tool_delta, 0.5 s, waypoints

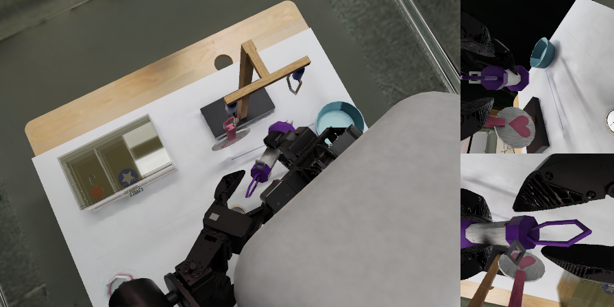R 94 858 162, -30 93 21, -65 -36 67, 30. L 55 812 98, 43 54 72, -90 27 34, 60. Camera 1023, 0 98 18, 100 0 0

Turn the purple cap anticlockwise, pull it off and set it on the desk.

R500500500500500500470 L500501511500499500459
